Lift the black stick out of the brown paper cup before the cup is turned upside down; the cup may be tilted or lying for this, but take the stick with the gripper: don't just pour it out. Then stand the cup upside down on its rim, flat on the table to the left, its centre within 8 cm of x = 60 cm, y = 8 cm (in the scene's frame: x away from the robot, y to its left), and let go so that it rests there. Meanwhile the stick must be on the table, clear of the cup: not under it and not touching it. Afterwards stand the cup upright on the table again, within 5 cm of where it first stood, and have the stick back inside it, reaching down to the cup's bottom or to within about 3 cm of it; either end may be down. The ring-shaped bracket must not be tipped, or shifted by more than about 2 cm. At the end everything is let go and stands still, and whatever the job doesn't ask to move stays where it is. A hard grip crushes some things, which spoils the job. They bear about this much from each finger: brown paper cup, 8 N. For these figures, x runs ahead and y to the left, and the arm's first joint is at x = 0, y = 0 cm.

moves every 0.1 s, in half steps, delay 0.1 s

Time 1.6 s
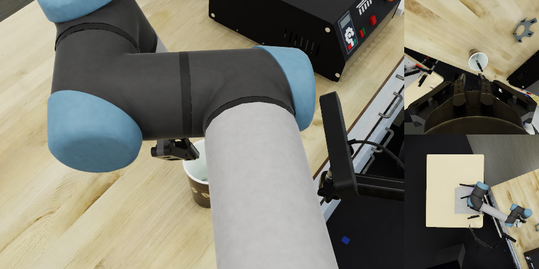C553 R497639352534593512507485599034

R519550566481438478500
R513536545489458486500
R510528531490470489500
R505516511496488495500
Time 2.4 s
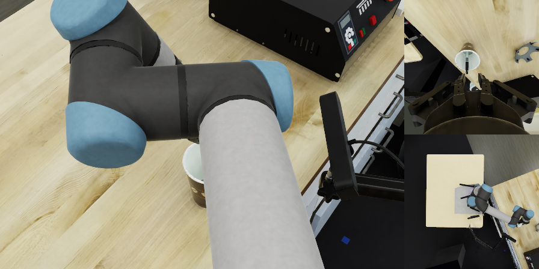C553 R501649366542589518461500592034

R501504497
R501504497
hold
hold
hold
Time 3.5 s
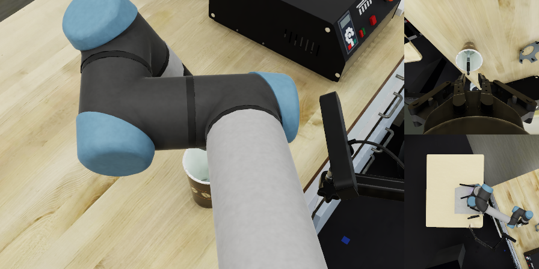C553 R505653366542589518461500592034

R538550499500502500500
R524538504
R518532505
R511520504
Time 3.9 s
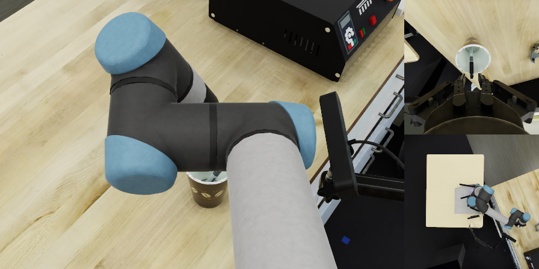C553 R511661366542589517462500593034

R507516501
R503508501498500501466
R501506502498500501466
R501504502500500500467
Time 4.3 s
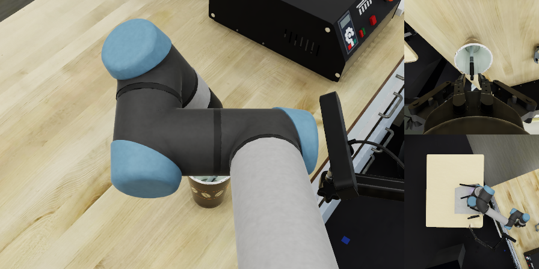C553 R513664366542589517462501593026

R501502502501500502482
R501502502501500502490
R500500500498500501490
R499500498500500500490
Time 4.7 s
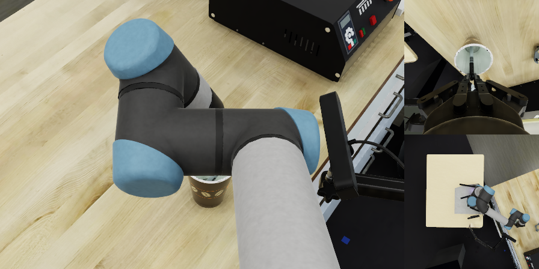C553 R513664366542589517462500593010

hold
hold
hold
hold
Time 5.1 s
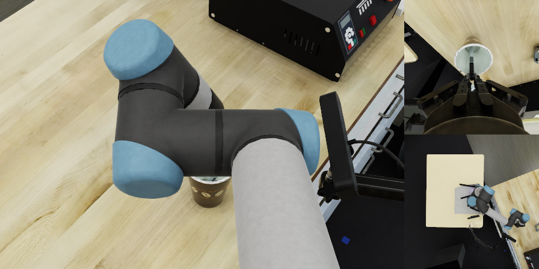C553 R513664366542589517462500593010

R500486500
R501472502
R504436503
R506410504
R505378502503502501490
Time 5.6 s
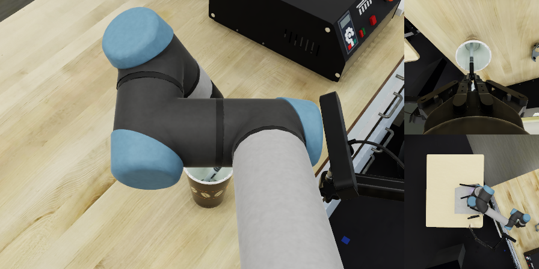C553 R513658366542589516462501593010

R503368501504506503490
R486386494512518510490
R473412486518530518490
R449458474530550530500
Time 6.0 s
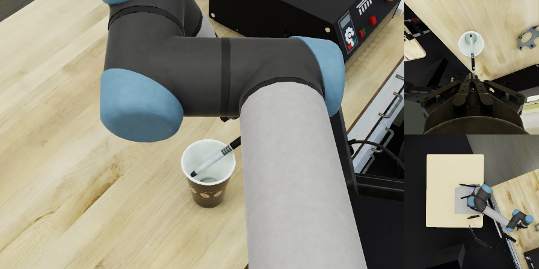C553 R512638366540590517468496595002

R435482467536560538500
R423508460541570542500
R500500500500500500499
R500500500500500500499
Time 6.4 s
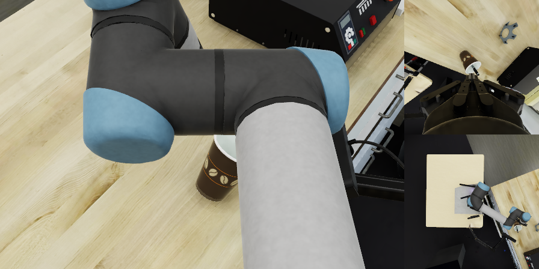C553 R501636360527593523505475597001

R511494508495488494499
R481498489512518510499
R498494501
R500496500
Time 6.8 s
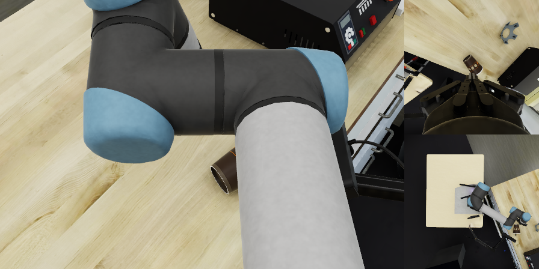C553 R502636361528593522502476597001

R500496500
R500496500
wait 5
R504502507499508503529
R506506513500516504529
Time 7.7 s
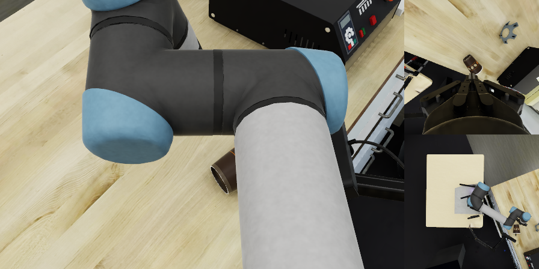C553 R502636361528593523503476597001

R512514530500536509529
R517520540501552511516
R525528557499572516500
R531534563500582518500
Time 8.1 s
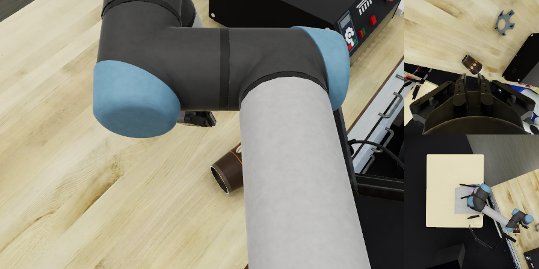C553 R504638366527595516527476593030

R531538569499590521500
R531538569498590519500
R531538569498590519500
R533542568497590517500
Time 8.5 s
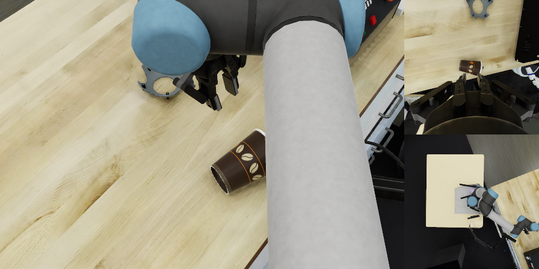C553 R509644378521598503574482565030

R537544562496590515500
R541546558493592512500
R546548549489590505500
R548550543486592503500
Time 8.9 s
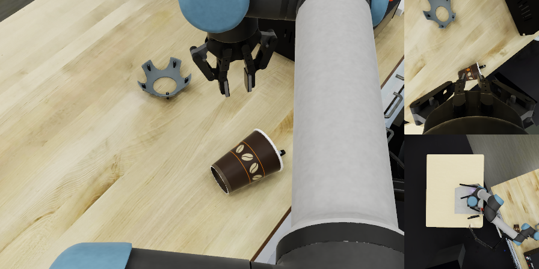C553 R516651388511599491598491515030

R550552538485590501500
R551552537485592501500
R551552537484590499500
R551554537482590500500
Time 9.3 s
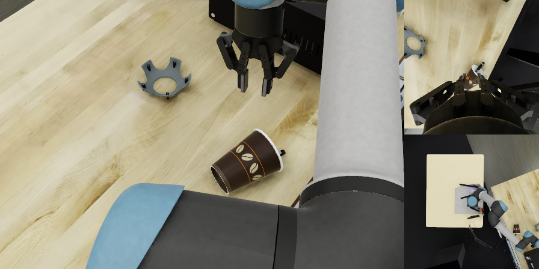C553 R524659395501598479591490460030

R545548534485580501500
R541544529487570502500
R528532520491550500500
R520524513494534501500
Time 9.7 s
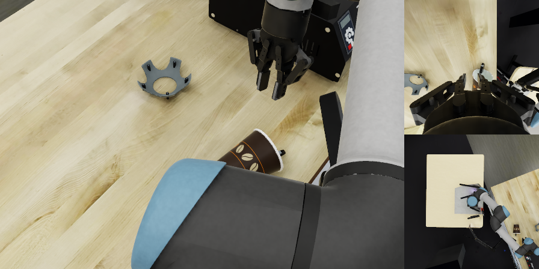C553 R532666401489596473562485423030

R510514506496516500500
R506510504498506501500
R503508501
R502508499
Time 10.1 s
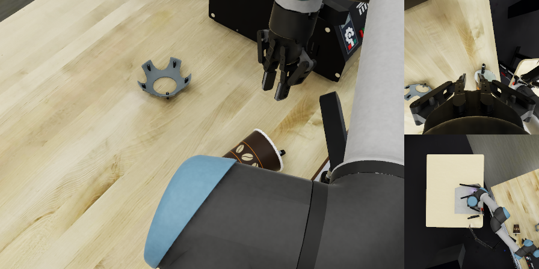C553 R533668402486595472554483417030

R502504499
hold
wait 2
R503510492
R504518485501500497500
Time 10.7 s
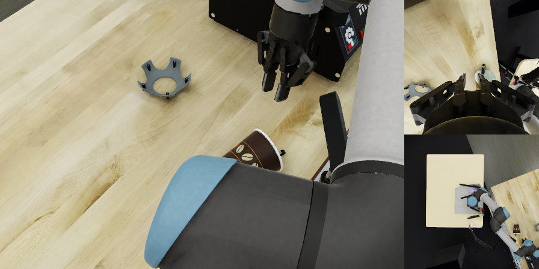C553 R533668402486595472554483417030

R506536466502500495500
R507546454505498491500
R510556444505498491500
R513554445504498494500
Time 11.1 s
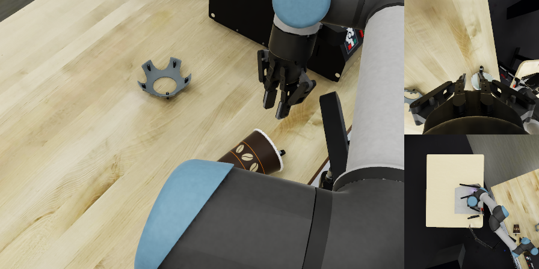C553 R534676396489596473554483418030

R515550448
R514544455
R510538466
R507534477
